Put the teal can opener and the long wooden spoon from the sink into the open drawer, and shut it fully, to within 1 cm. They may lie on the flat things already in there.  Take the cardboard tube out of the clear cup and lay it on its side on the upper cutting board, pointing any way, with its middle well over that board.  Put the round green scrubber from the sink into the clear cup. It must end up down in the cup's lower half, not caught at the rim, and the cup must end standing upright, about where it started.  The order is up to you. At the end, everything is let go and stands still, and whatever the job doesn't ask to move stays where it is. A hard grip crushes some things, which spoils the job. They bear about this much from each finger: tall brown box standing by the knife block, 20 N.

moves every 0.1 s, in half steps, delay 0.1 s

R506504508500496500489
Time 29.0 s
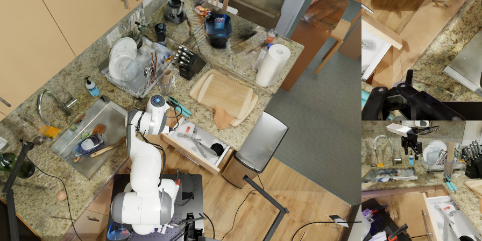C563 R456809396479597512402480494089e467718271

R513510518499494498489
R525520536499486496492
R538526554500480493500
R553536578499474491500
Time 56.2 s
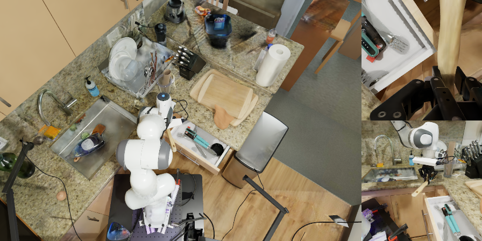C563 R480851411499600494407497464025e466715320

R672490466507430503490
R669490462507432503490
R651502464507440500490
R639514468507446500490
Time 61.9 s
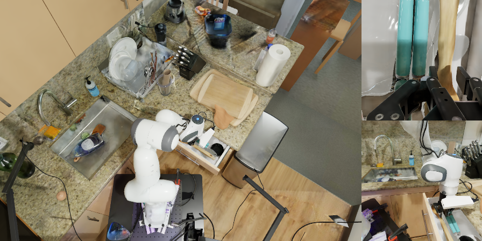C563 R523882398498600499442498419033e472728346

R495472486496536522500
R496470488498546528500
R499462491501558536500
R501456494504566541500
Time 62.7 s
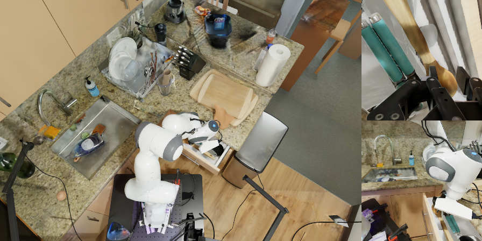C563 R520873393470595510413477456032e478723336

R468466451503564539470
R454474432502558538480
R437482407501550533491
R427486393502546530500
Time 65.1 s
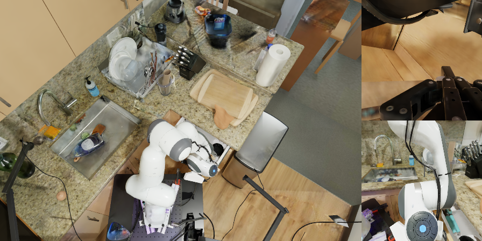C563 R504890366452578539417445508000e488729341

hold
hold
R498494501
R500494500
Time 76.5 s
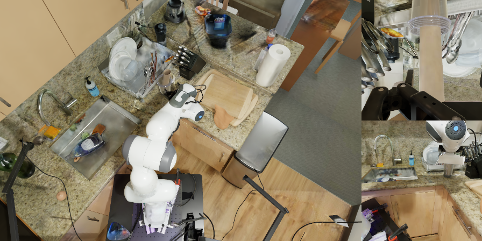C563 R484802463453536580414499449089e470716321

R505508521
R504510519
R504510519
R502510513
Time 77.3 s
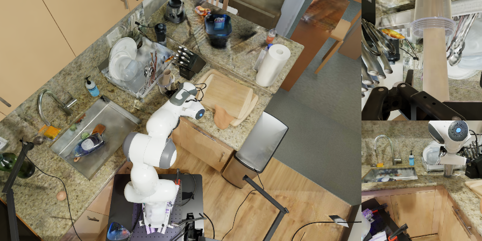C563 R484804466452536580414500449089e470717325

R499496496
R499496496
R499496496
R499496496
R499496496
R499496496
R499496496
R499498496
R499500496
R499500496
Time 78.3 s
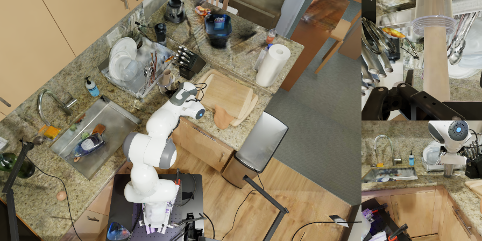C563 R484803466452536580414500449089e470717325

R499502496
R499502496
R495500506500498500500
R490498517
R482494537502494499500
R476492556503492498500
R470496575502492496500
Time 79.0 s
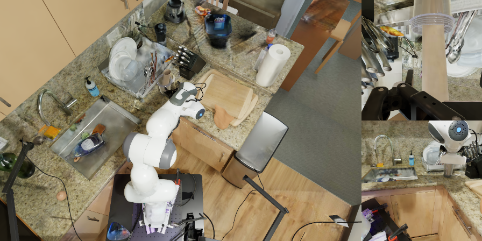C563 R483802466451535580415500448089e469717325

R465506589500492497500
R463522593499494496500
R463530593
R467536585
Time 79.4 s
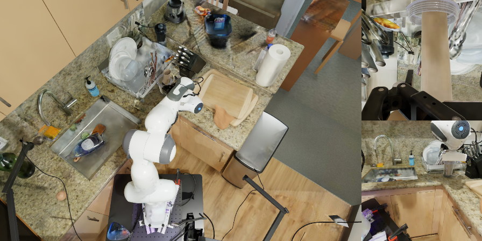C563 R478800474448534579417501445089e469719330

R469536578
R479532567
R483526556
R492520545
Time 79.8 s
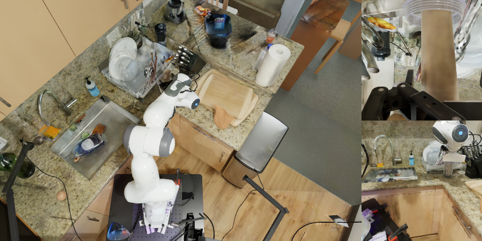C563 R474804482447533578418501443089e467722337

R497516534
R501514529
R500512524
R500512524
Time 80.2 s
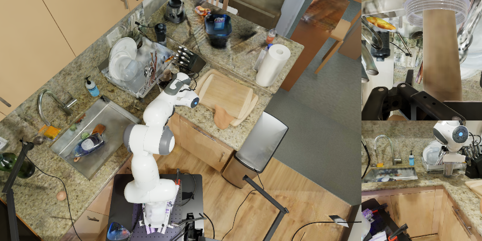C563 R473804483447533578418501443089e467723339

R500514524
R498512521
R497512517
R500506510
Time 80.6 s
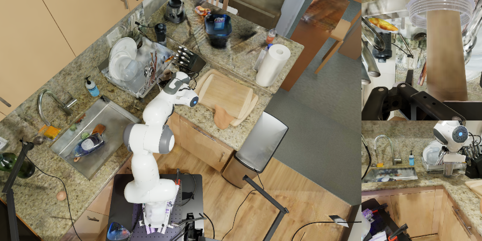C563 R473805486448535578417502444089e467724340

R502502503
hold
R502496496
R502496496
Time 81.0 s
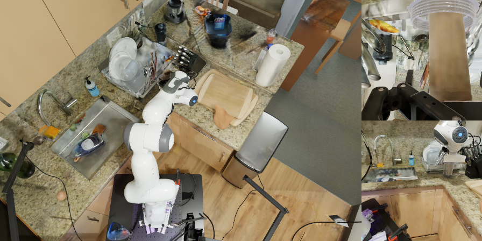C563 R473806487449535578417502444089e466725342

R501496494
R501496494
R501496494
R501496494
R501496494
R501496494
R501498494501500502460
R501498494500500500460
R499500496500500500462
R498502494500500500473
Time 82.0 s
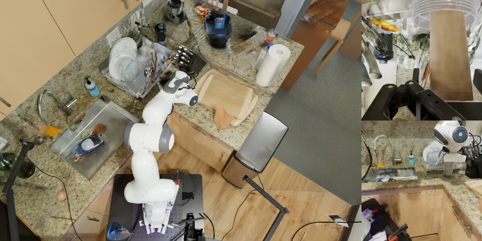C563 R473806487449535579417502445070e466725342

R498502494498500501483
R498502497500498500493
hold
hold
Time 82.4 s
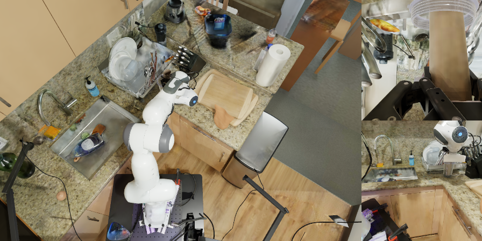C563 R473806487449535578417502445048e466724341

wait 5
R499492498
R500482497
R502470496
R503460493
R506442491
R506428488
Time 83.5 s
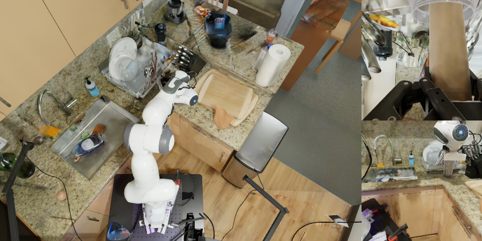C563 R473802486448534578417503444048e467724339

R508406487
R510390486
R511378485
R512372486
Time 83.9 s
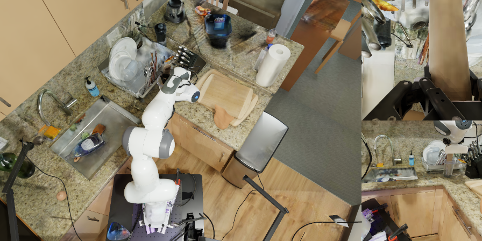C563 R474789484447533578418502443048e467720333

R513380491
R513388494497506500500
R510408497497506500500
R508424501496506498500
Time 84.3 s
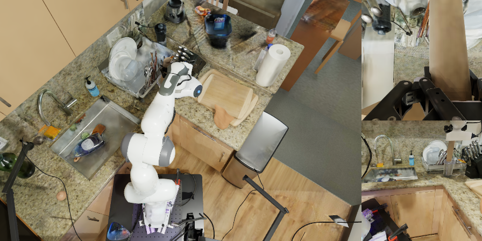C563 R475771481446533578418502443048e468717325

R509448506496504498500
R507462510496504498500
R506478513
R505490514
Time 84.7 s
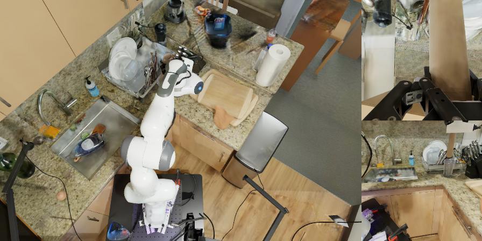C563 R476762480447533578418501443048e468716321

R505494514
R505496514
R505496514
R505496514
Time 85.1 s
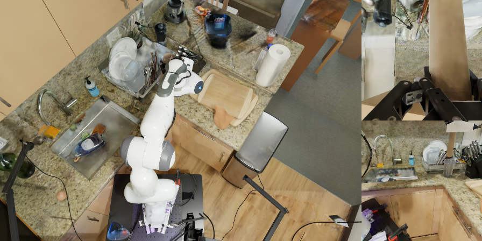C563 R476762480447533578418501443048e468716321

R503496515
R502498513
R503502510
R503506508
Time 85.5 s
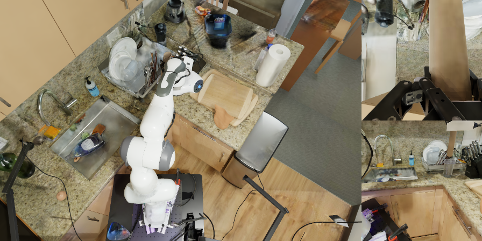C563 R476761481448534578417501444048e468716322

R503506505
R502504503
hold
hold
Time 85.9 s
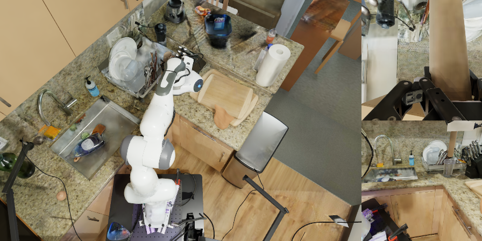C563 R476762482448535578417501444048e468716323

R499496498
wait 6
R502502486499498496500
R505504477497496492500
R514510454493492483500
R521512433491488477500
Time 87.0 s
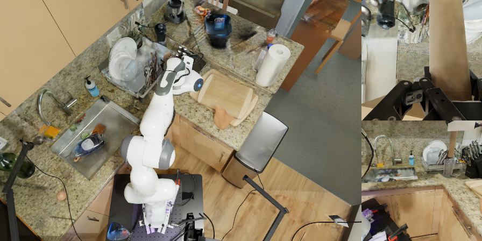C563 R477762481449537577417503444048e468716322

R535524414487482468500
R545534397484478460500
R568556405478472452500
R584572418476470446500
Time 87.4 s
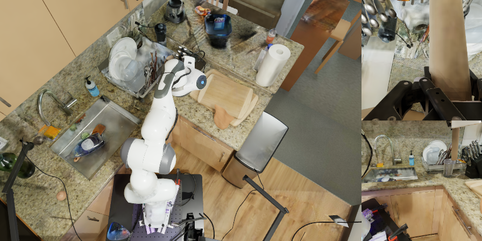C563 R483766473452552571424515437048e469715318

R606594449473466441500
R621606481473464438500
R633616509474462435500
R641622526473462434500
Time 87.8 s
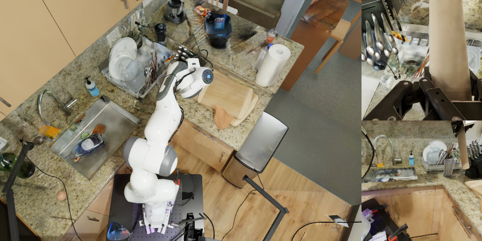C563 R499778464463574557440527425048e471716320

R644628533470462433500
R645626535469462431500
R644626533469460431500
R645626532469460431500
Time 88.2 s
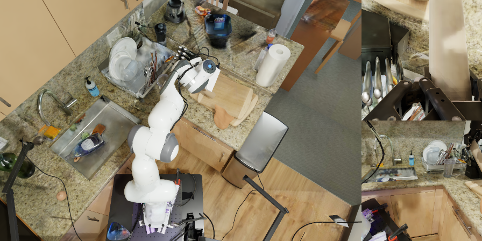C563 R520796466484590540464532413048e472722335

R641628533470460430500
R638630532470460430500
R628632529470460430500
R620632528470462430500
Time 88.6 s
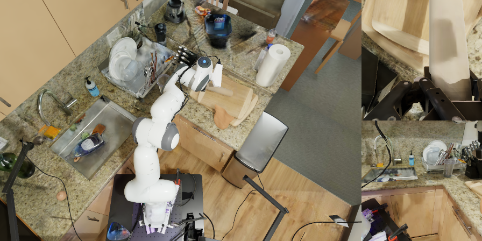C563 R540814469512596525491526404048e472731350

R609624526473464434500
R601616524472466436500
R587608519475470447500
R579600515478474455500e498582560
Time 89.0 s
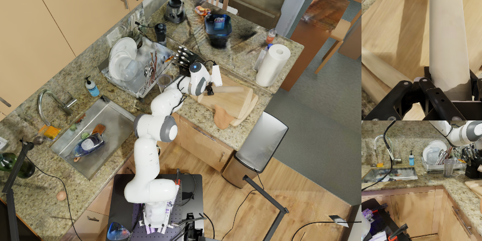C563 R555833472540590517514512402048e471743362

R560594509484482467500e505572548
R545588505489488478500
R532576500494494487500
R522562497498498494500
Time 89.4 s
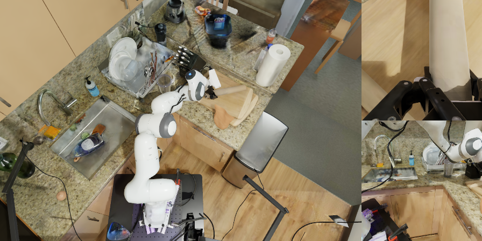C563 R561847474554583515525501403048e469752369

R517548493
R513536491
R512524489
R512516489
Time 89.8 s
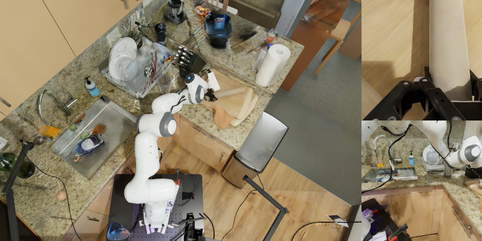C563 R562853474555582515526500404048e469756371

R512512489
R512510489
R512510489
R512510489
R510510490
R509508491
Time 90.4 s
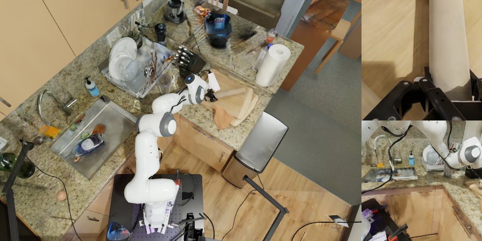C563 R563854473556582515526500403048e470757371

R504504495
hold
R496500501
R493500500
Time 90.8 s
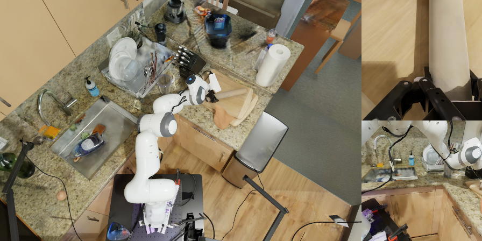C563 R564855473556582514525500403048e470757371

R493502500
R494500499
R494500499
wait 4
R499498498498500501516
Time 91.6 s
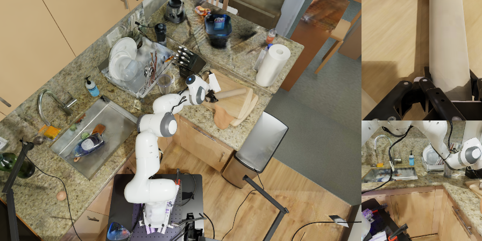C563 R564855473556582515525500403048e470757371

R499498498498500501516
R499498498498500501513
hold
hold
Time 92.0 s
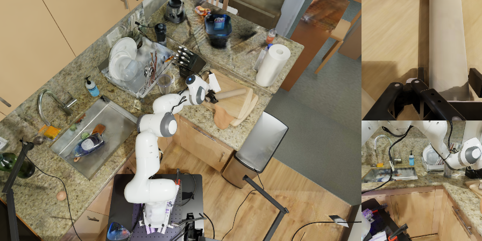C563 R563855473555582515525500403064e470757371

hold
hold
R499500496
R500500497
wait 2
R493490497
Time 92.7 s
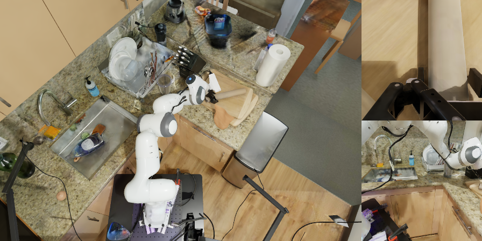C563 R563855473555582514525500403064e470757371

R485478496
R470456492
R455438488
R437424481500504500500
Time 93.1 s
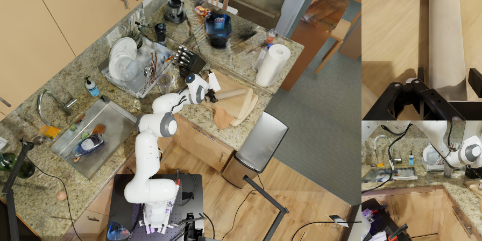C563 R561851473555582515526500403064e469754369

R428416470501506502500
R412420459501516504500
R400428448500524510500
R378434439500534514500
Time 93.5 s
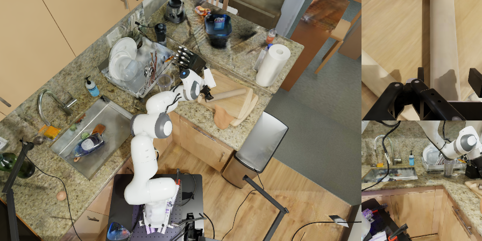C563 R551841471553584513523500403064e464746365

R365436434501542519500
R354438429502546520500
R349438428502548520500
R345446430505548521500
